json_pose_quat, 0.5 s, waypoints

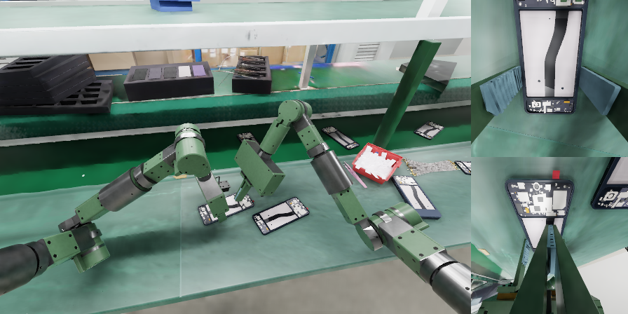R 555 -9 43, -20 40 -89, -90 -44 0, 0. L 535 57 15, 8 -16 -98, -90 -44 -1, 70. Base. Camera 138 3 565, 75 0 -66, 1 -100 1
{"right": {"position": [0.555, -0.009, 0.043], "rotation": [0.121, -0.826, 0.514, 0.198], "gripper": 0.000}, "left": {"position": [0.535, 0.057, 0.015], "rotation": [0.045, 0.844, -0.528, 0.078], "gripper": 0.070}, "base": [0.000, 0.000, 0.000]}

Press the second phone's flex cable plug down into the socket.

{"right": {"position": [0.561, -0.018, 0.062], "rotation": [0.122, -0.827, 0.512, 0.197]}, "left": {"position": [0.536, 0.057, 0.016], "rotation": [0.045, 0.846, -0.526, 0.078], "gripper": 0.035}}
